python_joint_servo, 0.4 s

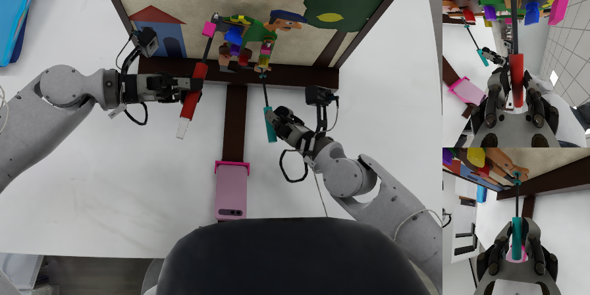R joints -71 -44 43 -104 1 14 8, 433 -86 141, 66 59 -47, 12 -69 -71, 20. L joints 24 -41 -7 -77 -68 -24 -54, 445 82 309, 8 -99 -8, -3 -8 100, 26. Camera 193 31 1072, 17 0 -99, 1 -100 0
right.servo_j([-1.232, -0.765, 0.744, -1.814, 0.025, 0.242, 0.148])
right.gripper.move(0.020)
left.servo_j([0.427, -0.721, -0.117, -1.336, -1.186, -0.422, -0.935])
left.gripper.move(0.026)

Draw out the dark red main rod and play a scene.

right.servo_j([-1.197, -0.792, 0.742, -1.775, 0.025, 0.237, 0.172])
right.gripper.move(0.000)
left.gripper.move(0.000)
